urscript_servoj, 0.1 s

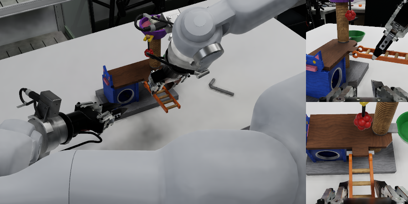R joints 38 68 -78 107 155 5 74, 506 -3 94, 50 -4 -87, -7 -100 0, 38. L joints -29 -32 98 -87 -79 -25 39, 510 104 85, 25 -92 -31, -96 -27 0, 22. Camera -211 454 807, 64 -39 -66, -52 -85 0
servoj([0.6684, 1.1844, -1.3660, 1.8689, 2.6973, 0.0949, 1.2955]) # right
rq_move(144) # right
servoj([-0.5102, -0.5643, 1.7099, -1.5127, -1.3780, -0.4448, 0.6824]) # left
rq_move(192) # left

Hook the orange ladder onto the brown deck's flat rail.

servoj([0.6673, 1.1831, -1.3662, 1.8659, 2.6927, 0.0939, 1.2924]) # right
rq_move(254) # right
